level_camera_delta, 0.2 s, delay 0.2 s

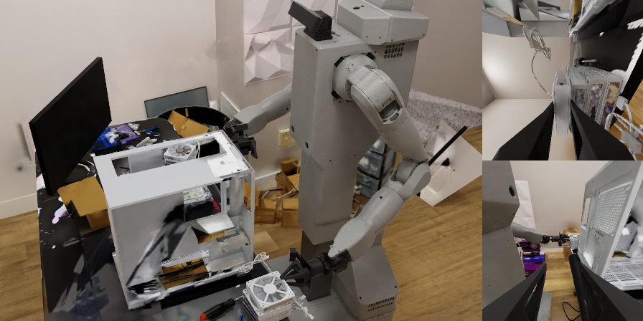R 32 1125 1669, 34 0 -94, -94 0 -34, 54. L 140 1286 1176, -91 1 -42, 1 100 0, 25. Camera 1378, 0 56 83, 100 0 0

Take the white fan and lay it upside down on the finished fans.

R500500500500500500502 L504500502500500500513
